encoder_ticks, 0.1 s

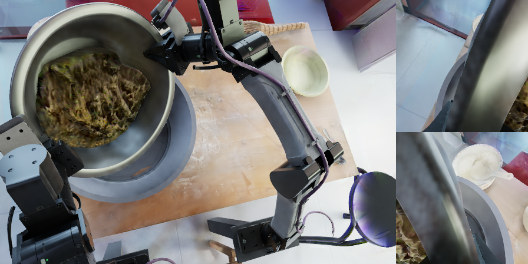R joints 22 127 131 -52 -32 -10, 488 64 278, 33 71 -63, 76 -59 -27, 18. L joints 11 61 63 -43 -2 -15, 312 301 288, 73 19 -65, 38 -91 17, 18. Camera 177 174 860, 18 -29 -94, -20 -95 25
2297,3489,3541,1454,1680,1931,18,2175,2746,2768,1561,2020,1879,18

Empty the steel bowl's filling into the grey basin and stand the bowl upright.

2297,3484,3549,1526,1682,1942,0,2180,2745,2762,1654,2032,1904,0
